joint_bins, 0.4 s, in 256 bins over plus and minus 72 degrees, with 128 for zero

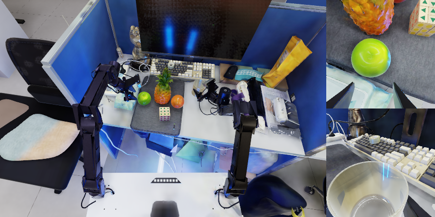R joints -2 134 76 48 -41 -7, 584 -216 61, 77 62 -17, 62 -78 -2, 76. L joints -7 129 124 -72 32 68, 477 167 121, 10 -55 -83, -97 -23 3, 53. Camera -116 19 902, 54 -1 -84, 0 -100 1

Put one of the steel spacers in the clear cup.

134 104 108 128 134 122 102 128 85 65 172 103 84 55
